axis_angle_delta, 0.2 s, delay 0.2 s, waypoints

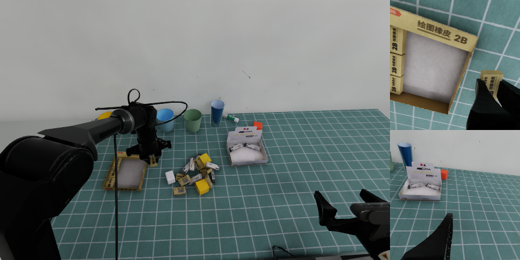R 177 -318 177, 93 -10 -35, -5 -99 15, 100. L 372 188 54, -2 2 -100, 23 -97 -2, 20. Camera 25 49 603, 66 -3 -75, -3 -100 1

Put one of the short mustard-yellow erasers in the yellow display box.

right position: 0.0 0.0 0.0
left position: 0.5 3.3 0.5; rotation: 0.00 -0.12 -0.99 8.2; gripper: 1.5
